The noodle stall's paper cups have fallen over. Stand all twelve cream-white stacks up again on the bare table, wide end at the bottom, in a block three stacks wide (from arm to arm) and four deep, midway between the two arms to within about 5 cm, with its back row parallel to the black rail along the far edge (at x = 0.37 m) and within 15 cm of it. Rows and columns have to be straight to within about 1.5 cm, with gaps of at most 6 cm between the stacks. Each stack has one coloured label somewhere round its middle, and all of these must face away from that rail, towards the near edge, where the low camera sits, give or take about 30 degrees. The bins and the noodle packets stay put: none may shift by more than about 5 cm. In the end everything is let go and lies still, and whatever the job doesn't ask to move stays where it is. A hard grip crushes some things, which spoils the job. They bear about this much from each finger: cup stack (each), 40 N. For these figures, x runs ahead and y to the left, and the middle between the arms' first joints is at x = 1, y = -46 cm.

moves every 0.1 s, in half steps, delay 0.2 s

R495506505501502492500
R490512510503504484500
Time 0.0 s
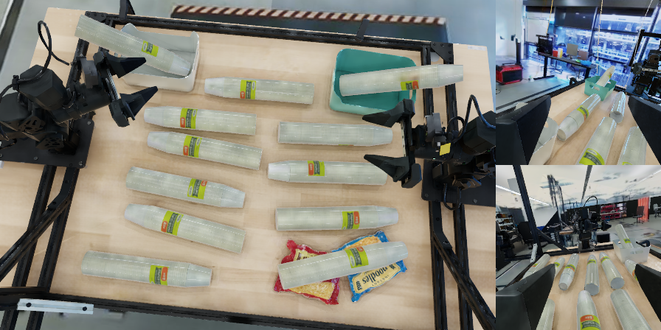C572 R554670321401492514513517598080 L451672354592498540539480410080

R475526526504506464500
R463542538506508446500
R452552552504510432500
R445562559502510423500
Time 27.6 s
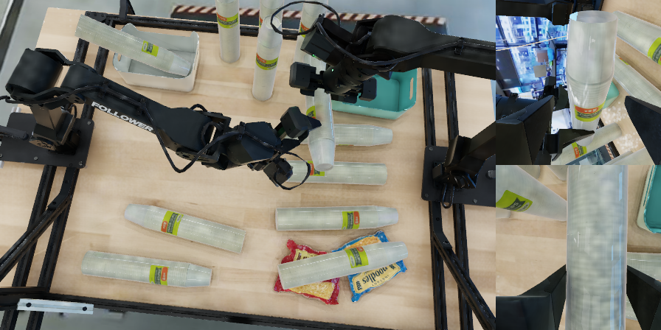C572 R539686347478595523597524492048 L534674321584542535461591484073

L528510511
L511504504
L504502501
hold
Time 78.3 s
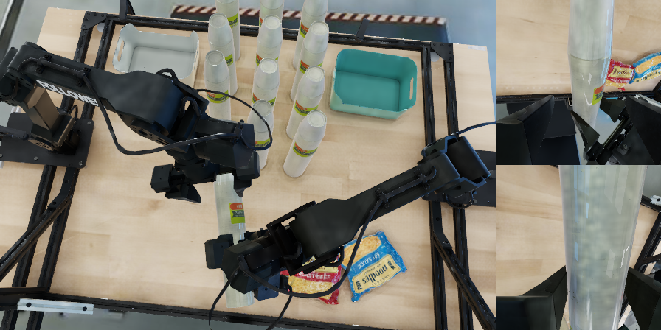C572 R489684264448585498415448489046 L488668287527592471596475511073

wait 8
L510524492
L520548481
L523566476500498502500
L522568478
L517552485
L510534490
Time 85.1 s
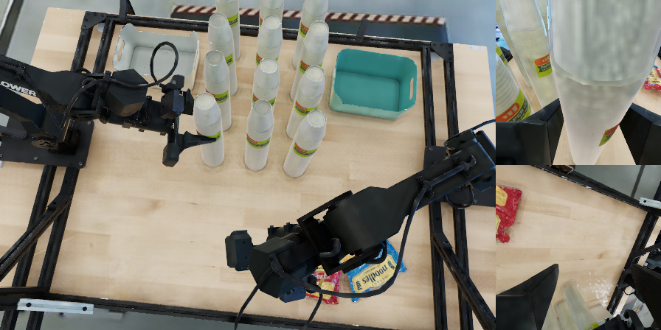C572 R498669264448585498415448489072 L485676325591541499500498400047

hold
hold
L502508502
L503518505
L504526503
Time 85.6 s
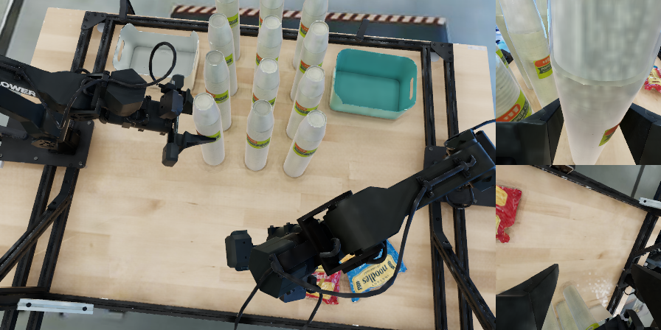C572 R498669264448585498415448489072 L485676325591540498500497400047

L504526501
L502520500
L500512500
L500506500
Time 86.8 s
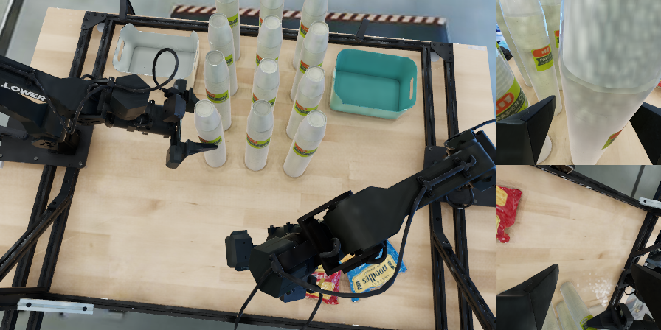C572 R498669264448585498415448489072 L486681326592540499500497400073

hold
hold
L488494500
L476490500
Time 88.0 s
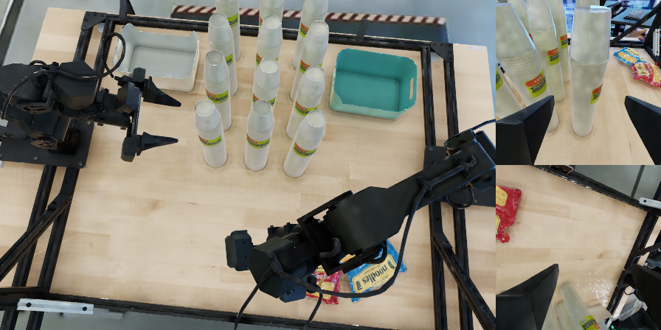C572 R498669264448585498415448489072 L467670326592539497498496400073

hold
hold
hold
hold
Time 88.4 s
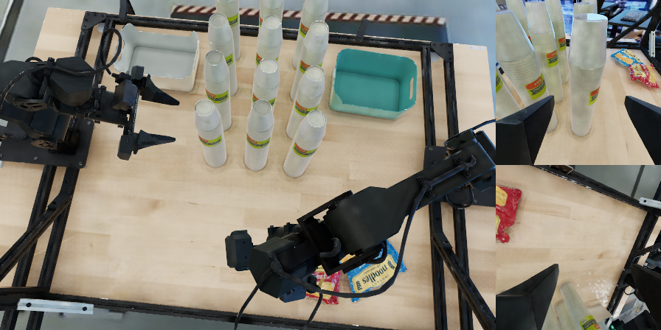C572 R498669264448585498415448489072 L467669325592539495497496400073

hold
hold
hold
hold
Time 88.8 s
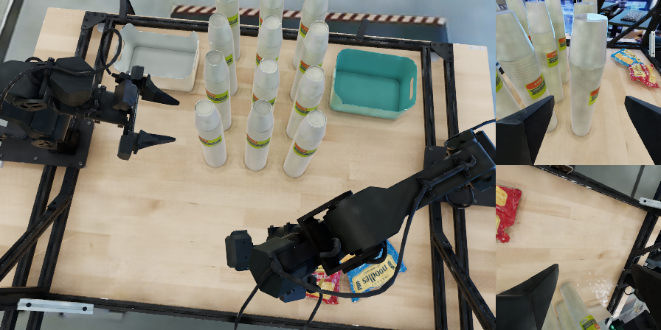C572 R498669264448585498415448489072 L467669326592539495497496400073

hold
hold
hold
hold
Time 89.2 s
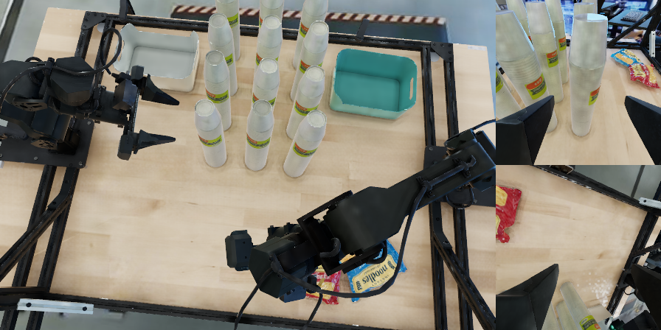C572 R498669264448585498415448489072 L467669326592539495497496400073

hold
hold
hold
hold
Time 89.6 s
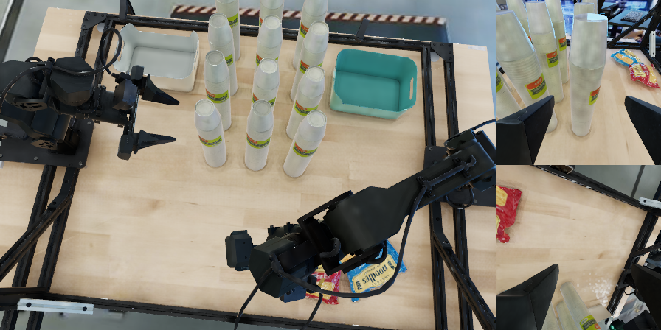C572 R498669264448585498415448489072 L467669326592539495497496400073

done
